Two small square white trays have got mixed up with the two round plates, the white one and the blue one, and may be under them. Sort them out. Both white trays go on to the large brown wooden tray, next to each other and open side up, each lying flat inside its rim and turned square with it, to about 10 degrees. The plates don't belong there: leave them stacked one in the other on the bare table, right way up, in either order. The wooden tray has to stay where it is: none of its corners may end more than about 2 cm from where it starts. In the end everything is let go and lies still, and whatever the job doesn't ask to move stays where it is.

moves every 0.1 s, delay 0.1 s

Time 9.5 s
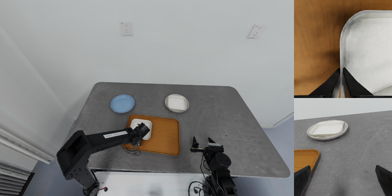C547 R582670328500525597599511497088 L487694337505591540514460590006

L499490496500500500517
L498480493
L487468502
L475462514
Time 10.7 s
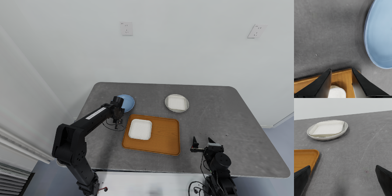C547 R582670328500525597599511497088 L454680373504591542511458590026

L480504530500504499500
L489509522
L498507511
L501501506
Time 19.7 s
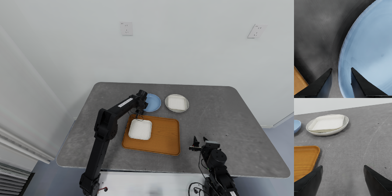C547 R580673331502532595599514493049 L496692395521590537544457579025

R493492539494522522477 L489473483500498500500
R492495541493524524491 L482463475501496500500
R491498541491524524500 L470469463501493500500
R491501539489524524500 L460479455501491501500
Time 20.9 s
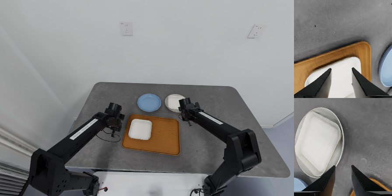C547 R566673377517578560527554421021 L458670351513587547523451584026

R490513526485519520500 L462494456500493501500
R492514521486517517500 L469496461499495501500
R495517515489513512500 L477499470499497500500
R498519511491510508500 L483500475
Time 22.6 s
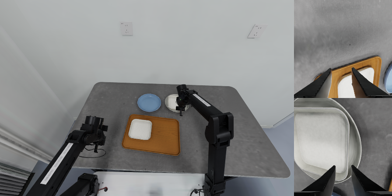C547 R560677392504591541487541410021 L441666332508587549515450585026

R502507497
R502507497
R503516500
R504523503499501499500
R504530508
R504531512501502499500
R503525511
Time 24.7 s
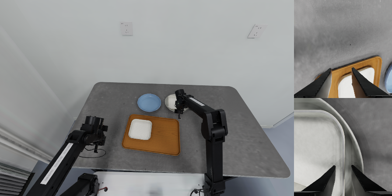C547 R562692396506592540486540409021 L441666332508587549515450585026

hold
hold
R501500499500500500480
R501500499500500500480
R500500500500500500492
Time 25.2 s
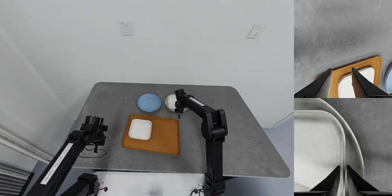C547 R562692396506592540486540410006 L441666332508587549515450585026

R500500500
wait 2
R499492498
R499485497
R497477494
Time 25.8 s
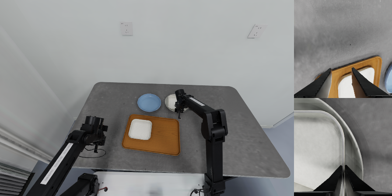C547 R562691395506592539486540409003 L441666332508587549515450585026

R495471493
R495476492
R495484491
R497492494
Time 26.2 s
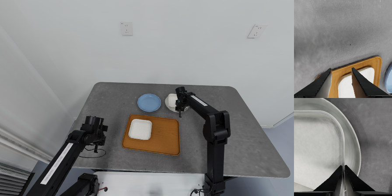C547 R561684393506592539486540409003 L441666332508587549515450585026

R499495498
R499496500
R499496500
R500496501
R499496501
R499496500
R499496500
R500496501
R499496501
R499496501
R499496501
R499496501
R495495491
R491494482
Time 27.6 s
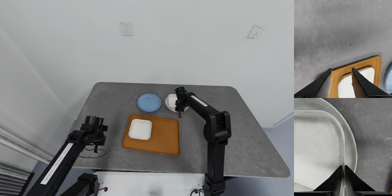C547 R560683392506592539486539409003 L441666332508587549515450585026

R481495465
R476496453
R470497443
R470497440
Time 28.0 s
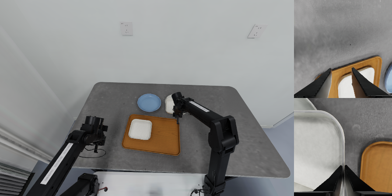C547 R553682376506592539487539409003 L441666332508587549515450585026

R470498438
R470499437
R470499437501501500498
R471499436
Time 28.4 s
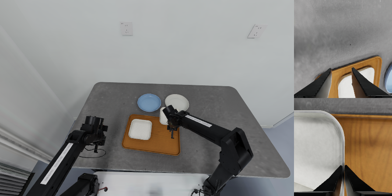C547 R540682352506592540488540409003 L441666332508587549515450585026

R477510446
R483520455
R492527475
R497527491
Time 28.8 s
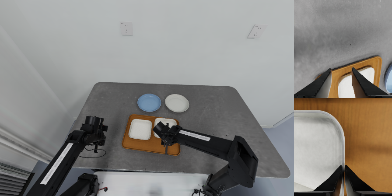C547 R530686332506592539489540409003 L441666332508587549515450585026

R500522501
R500516501
R500507501
R501503500
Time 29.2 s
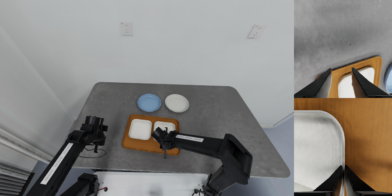C547 R529694331506591540488541409003 L441666332508587549515450585026

hold
R502501499
R502501499
R502501499
R502501499
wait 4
R501500499500500500524
R501500499500500500524
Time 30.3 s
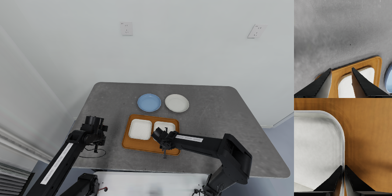C547 R529694331506591541487541410006 L441666332508587549515450585026

R500491497500500500517
R498482494
R505469500500498501500
R512461507501496501500
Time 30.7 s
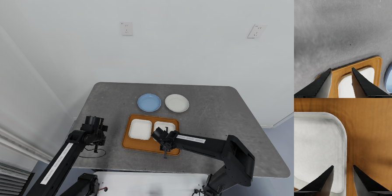C547 R530690331506591542487542410026 L441666332508587549515450585026

R524471528501494500500
R532486543501491499500
R535495552501490500500
R531495555502488501500
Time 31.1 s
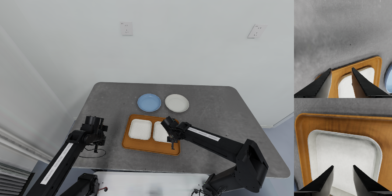C547 R542681342506590544491544411026 L441666332508587549515450585026

R529495556503487501500
R530495556503487501500
R530495556503488501500
R529495555504488501500
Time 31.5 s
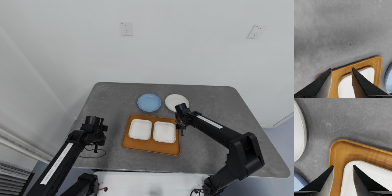C547 R556680363501589546500546411026 L441666332508587549515450585026

R524497548503489501500
R520497542503490501500
R511502531502492501500
R505507523502494501500
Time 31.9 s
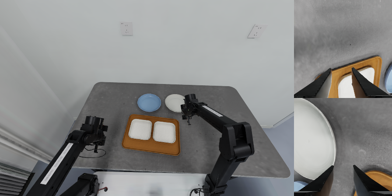C547 R567680380497587548508548413026 L441666332508587549515450585026

R499505513502496501500
R496500507502497502500
R496496505502498502500
R497496504
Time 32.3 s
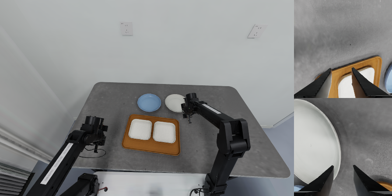C547 R568682383496587548510548413026 L441666332508587549515450585026

R497497504
R497497504
R497497504
R497497504
R497497504
R497497504
R498499503
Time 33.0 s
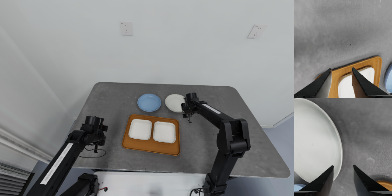C547 R568682384495587549511549414026 L441666332508587549515450585026

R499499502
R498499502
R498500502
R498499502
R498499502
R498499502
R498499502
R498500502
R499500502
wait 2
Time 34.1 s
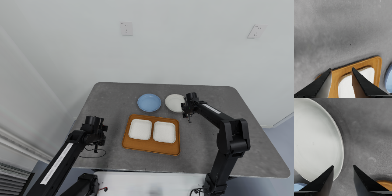C547 R568681384494587549511550414026 L441666332508587549515450585026

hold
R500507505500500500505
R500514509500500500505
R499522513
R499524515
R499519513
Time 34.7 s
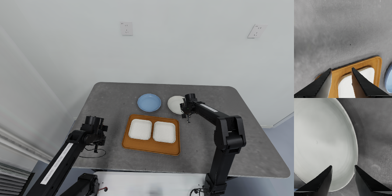C547 R568688387494587549511549414030 L441666332508587549515450585026

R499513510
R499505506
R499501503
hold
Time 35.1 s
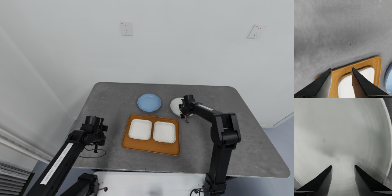C547 R567693390494587549511550414030 L441666332508587549515450585026

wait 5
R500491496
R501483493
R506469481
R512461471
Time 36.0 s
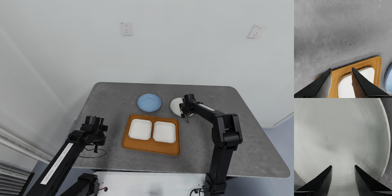C547 R568689389494587549511550414030 L441666332508587549515450585026

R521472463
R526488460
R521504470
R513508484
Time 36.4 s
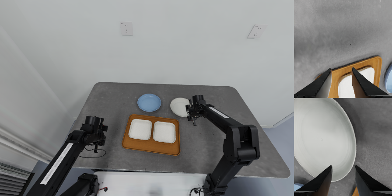C547 R575680376494587550510550414030 L441666332508587549515450585026

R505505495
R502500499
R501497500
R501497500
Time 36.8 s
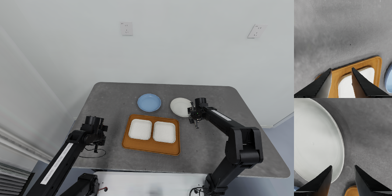C547 R577682374494587549511549414030 L441666332508587549515450585026

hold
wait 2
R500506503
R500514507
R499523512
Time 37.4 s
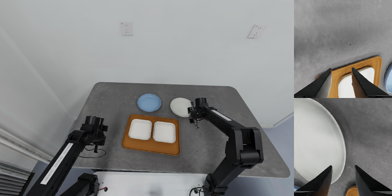C547 R577682374494586550511550414030 L441666332508587549515450585026

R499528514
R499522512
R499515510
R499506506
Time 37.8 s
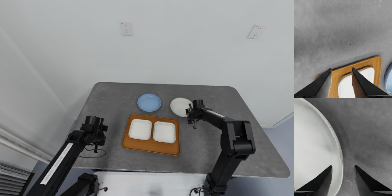C547 R577691378494587549511549414030 L441666332508587549515450585026

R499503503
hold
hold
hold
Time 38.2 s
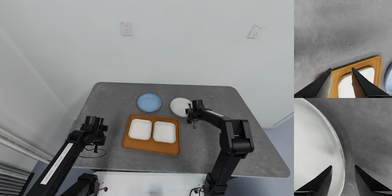C547 R577692379494587550511550414030 L441666332508587549515450585026

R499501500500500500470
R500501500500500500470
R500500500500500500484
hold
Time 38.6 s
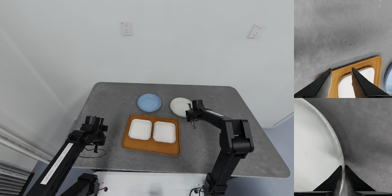C547 R577692380494587550511550414004 L441666332508587549515450585026

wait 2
R499491499
R499481499
R496468500
R492460503
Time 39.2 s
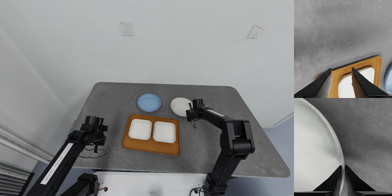C547 R577689379494587549511549413004 L441666332508587549515450585026

R489468502
R490479501
R495491500
R499496501
